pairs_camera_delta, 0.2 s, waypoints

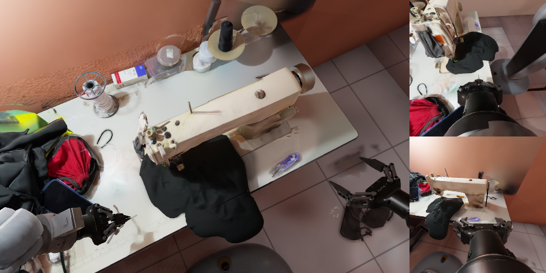R 350 81 718, -46 -42 78, 82 -54 19, 102. L -204 217 761, 47 12 87, 35 89 -31, 3. Camera 878, 0 -32 -95

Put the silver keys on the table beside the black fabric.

L: position x=-2 y=+13 z=+26 rotation rx=+0.3 ry=-0.2 rz=+0.0 grip=-3
